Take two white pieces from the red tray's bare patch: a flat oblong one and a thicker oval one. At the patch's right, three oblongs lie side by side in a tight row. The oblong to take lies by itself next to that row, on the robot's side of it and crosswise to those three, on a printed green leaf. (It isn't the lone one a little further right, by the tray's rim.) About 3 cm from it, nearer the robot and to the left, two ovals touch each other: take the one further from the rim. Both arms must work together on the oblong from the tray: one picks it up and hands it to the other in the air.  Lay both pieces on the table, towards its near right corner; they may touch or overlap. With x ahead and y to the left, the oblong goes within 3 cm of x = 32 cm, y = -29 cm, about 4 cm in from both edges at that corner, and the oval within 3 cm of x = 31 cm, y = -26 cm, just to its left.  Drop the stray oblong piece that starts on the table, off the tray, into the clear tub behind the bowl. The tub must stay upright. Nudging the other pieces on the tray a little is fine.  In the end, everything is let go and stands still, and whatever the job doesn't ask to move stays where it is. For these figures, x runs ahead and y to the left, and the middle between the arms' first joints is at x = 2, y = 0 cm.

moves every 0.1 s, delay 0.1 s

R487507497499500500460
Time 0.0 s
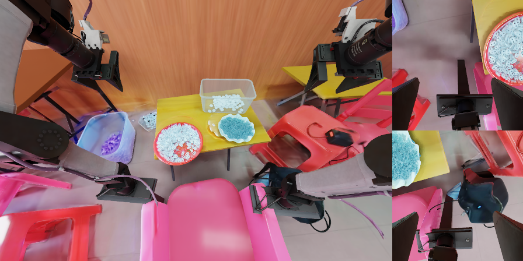C554 R595562335506588547599498490087 L418564348504589546600499493087

R474513494499501500460
R470512493500501500460
R469508491502504500475
R468508490503505500484
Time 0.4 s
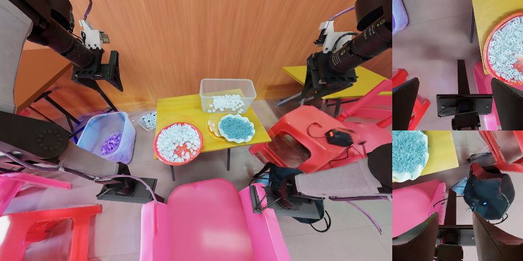C554 R587568333504590543600499493033 L418564348504589546600499493087

R464511490502505500500
R476506493503506500500
R477507494503507500500
R474509493503507500500
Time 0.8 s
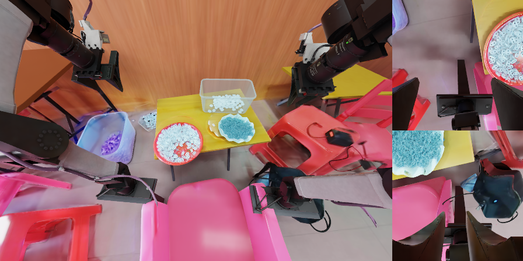C554 R576572330503591542600499493024 L418564348504589546600499493087

R466512491502505500500
R477507495503506500500
R478507495503507500500
R474509495503507500500
